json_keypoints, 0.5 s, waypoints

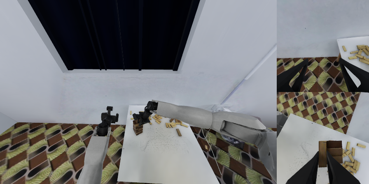R 506 56 159, -18 46 -87, 93 36 0, 21. L 581 303 187, 89 8 -46, 1 -99 -15, 89. Base. Camera 154 61 769, 79 1 -61, 1 -100 0
{"right": {"points": [526.6, 0.1, 262.8, 486.2, 48.2, 158.5, 524.8, 63.2, 158.7]}, "left": {"points": [474.6, 293.3, 241.2, 581.5, 248.7, 178.4, 580.5, 356.4, 194.7]}, "base": [0.0, 0.0, 0.000]}

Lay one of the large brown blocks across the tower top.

{"right": {"points": [526.2, 0.0, 262.8, 474.9, 43.8, 158.6, 534.0, 67.0, 158.6]}, "left": {"points": [474.5, 293.2, 241.1, 581.5, 248.6, 178.4, 580.4, 356.3, 194.5]}, "base": [0.0, 0.0, -0.001]}
